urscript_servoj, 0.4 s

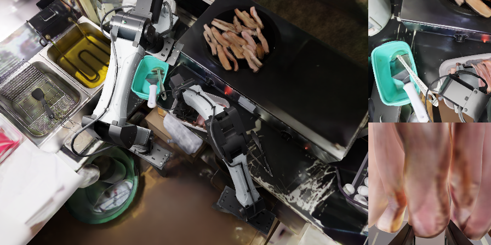R joints 61 138 105 -62 -3 52, 207 154 45, -9 -4 -100, 15 -99 3, 28. L joints 14 76 98 -84 6 11, 268 280 379, 48 1 -88, 3 -100 0, 98. Camera -101 -14 1007, 28 17 -94, 51 -86 0
servoj([1.0568, 2.4043, 1.8374, -1.0844, -0.0540, 0.9059]) # right
rq_move(183) # right
servoj([0.2420, 1.3236, 1.7069, -1.4702, 0.1023, 0.1920]) # left
rq_move(0) # left

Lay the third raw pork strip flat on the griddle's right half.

servoj([1.0563, 2.3628, 1.8215, -1.0823, -0.0551, 0.9123]) # right
